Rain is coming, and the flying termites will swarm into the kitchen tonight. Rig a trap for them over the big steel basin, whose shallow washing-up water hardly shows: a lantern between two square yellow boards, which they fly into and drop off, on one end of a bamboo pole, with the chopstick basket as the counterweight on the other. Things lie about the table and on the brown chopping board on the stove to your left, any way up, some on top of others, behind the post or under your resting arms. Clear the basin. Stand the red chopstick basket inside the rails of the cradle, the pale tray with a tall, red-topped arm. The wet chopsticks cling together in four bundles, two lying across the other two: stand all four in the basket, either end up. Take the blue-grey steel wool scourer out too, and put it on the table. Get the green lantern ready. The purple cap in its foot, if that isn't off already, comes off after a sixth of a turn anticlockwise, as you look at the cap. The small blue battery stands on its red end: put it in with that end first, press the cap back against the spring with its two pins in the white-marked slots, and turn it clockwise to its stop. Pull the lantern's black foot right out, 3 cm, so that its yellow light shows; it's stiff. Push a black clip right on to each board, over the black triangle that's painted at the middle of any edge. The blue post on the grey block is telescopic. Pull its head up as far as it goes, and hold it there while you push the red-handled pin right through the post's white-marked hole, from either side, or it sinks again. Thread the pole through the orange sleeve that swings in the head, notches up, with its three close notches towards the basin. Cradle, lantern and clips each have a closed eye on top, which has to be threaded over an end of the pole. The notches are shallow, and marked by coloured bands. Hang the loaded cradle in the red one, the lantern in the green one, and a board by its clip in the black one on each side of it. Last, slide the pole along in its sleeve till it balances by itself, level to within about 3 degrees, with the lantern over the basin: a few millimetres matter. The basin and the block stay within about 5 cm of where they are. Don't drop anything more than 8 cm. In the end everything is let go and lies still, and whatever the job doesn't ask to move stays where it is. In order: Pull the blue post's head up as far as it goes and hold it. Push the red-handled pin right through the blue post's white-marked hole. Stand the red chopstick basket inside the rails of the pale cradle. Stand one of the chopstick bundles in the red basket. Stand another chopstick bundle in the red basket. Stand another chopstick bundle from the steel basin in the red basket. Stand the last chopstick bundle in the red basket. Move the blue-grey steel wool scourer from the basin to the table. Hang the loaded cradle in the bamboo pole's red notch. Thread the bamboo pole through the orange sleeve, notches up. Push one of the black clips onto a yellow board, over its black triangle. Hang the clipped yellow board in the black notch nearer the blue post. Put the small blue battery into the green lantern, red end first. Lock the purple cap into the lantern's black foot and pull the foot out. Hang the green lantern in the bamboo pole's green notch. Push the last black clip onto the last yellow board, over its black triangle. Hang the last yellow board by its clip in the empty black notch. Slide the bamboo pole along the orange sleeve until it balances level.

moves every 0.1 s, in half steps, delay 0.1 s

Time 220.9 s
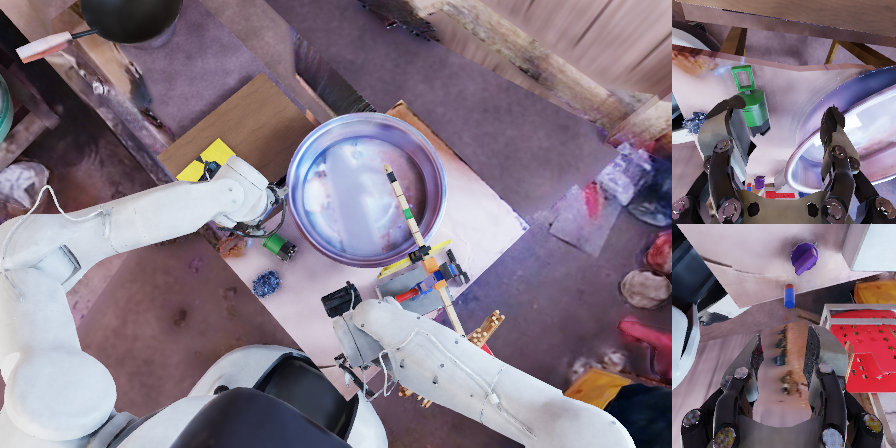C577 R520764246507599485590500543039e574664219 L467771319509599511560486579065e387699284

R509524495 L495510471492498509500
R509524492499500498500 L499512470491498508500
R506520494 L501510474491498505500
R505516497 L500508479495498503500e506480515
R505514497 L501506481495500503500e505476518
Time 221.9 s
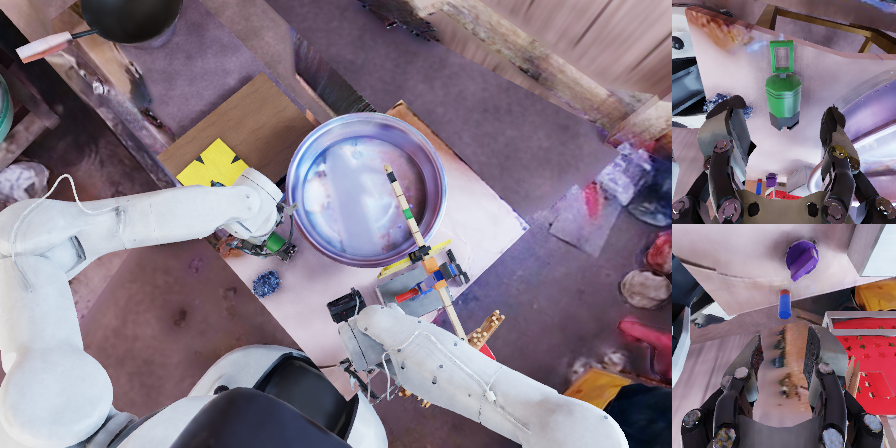C577 R522772245508599485590500543039e574668219 L466775309500600501558499581065e391694289

R502504499 L501502495
Le503492505
Le503492505
hold
L497500502
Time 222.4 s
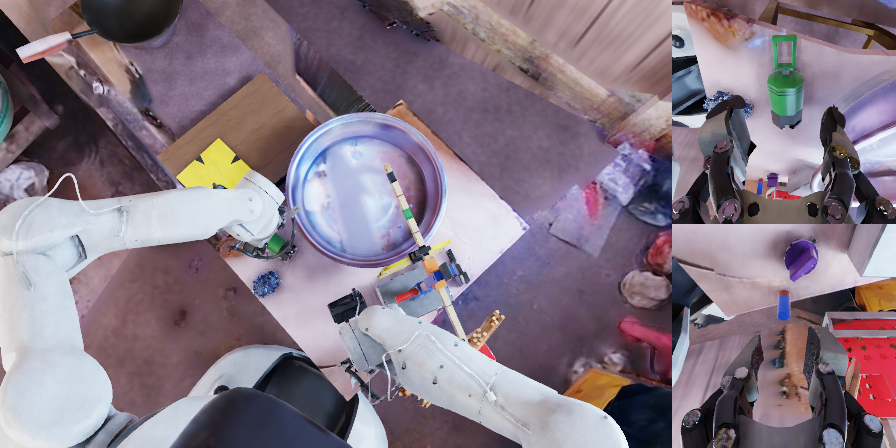C577 R522772244508599485590500543039e574669219 L467775308500600501559499581065e391694289

hold
hold
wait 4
R502522496 L502522499498498501500
R505540493497500499500 L503540498
R502538487 L503540494
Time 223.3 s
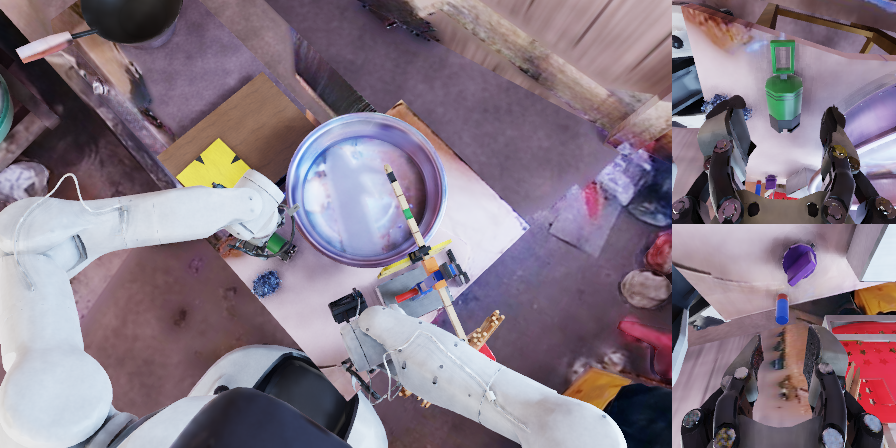C577 R523776244508598484590500543039e574670219 L467778309500600500558500582065e392695289

R500528493 L503534494
R500520496 L502530496
R501518495 L501526495
R500514496 L501522495
R501512497 L502516496e501518490
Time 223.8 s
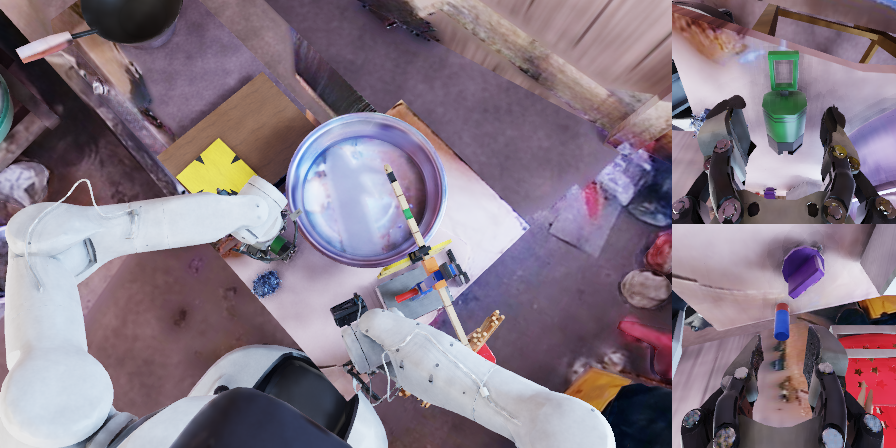C577 R523781243508598484590500543039e573674219 L467785308500600500557500582065e393698288

R499510498 L502516496e501518490
R499512498 L503514498
R499512498 L503514498
R499512498 L503512498
R499506498500500500461 L503508498499500498460
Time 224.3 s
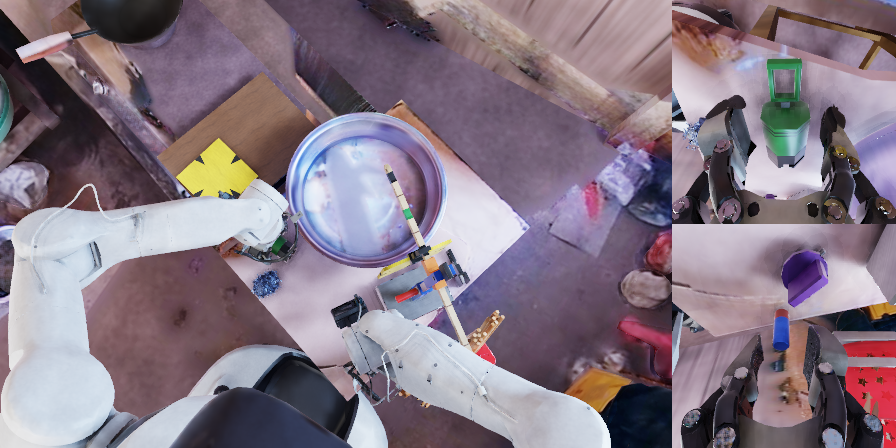C577 R524784242508598484590500543039e573676219 L467788308500600500557500582065e394701287

R499502498500500500461 L502504496499500498460
R500500500500500500474 L502500499500500500460
R500500500500500500486 L500500500500500500460
R500500500500500500486 L502500499500500500460
R500500500500500500486 L502500499500500500460
